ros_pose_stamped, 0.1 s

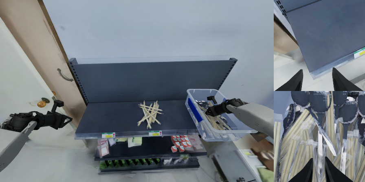R 660 -479 72, 45 16 -88, 33 -94 -1, 18. L 523 477 183, 62 -26 -75, -38 -92 0, 44. Base. Camera 154 62 707, 77 0 -64, 0 -100 0
right_pose: {position: {x: 0.6600, y: -0.4787, z: 0.0721}, orientation: {x: -0.956, y: -0.161, z: -0.241, w: 0.044}}
right_gripper: {position: 0.0180}
left_pose: {position: {x: 0.5231, y: 0.4766, z: 0.1833}, orientation: {x: 0.916, y: -0.181, z: 0.350, w: 0.071}}
left_gripper: {position: 0.0442}
base: {forward: 0.0000, left: 0.0000, turn_left: 0.000}

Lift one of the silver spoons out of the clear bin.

right_pose: {position: {x: 0.6643, y: -0.4762, z: 0.0716}, orientation: {x: -0.955, y: -0.162, z: -0.245, w: 0.045}}
right_gripper: {position: 0.0179}
left_pose: {position: {x: 0.5231, y: 0.4765, z: 0.1834}, orientation: {x: 0.916, y: -0.181, z: 0.350, w: 0.071}}
left_gripper: {position: 0.0438}
base: {forward: -0.0001, left: 0.0000, turn_left: 0.000}
